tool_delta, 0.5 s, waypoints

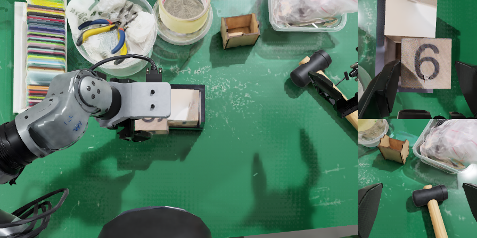R 251 595 193, -39 60 70, 89 5 45, 82. L -40 663 125, 50 87 -2, -1 -2 -100, 59. Camera 746, 2 98 18, 100 -2 0

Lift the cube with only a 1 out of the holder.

R500500500 L495498509500501500479
